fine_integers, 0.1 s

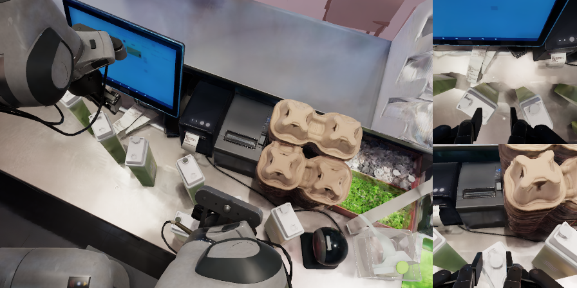R 284 67 225, 67 1 -74, -1 -100 -2, 34. L 373 437 291, 14 -1 -99, -6 -100 0, 40. Camera 105 27 906, 41 18 -89, 41 -91 0
28397,6742,22518,-29179,178,-11218,3412,37307,43659,29134,31298,-998,2167,4042

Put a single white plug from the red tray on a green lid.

29026,3837,25613,-29537,788,-11225,3351,37314,43661,29137,31296,-993,2172,4020
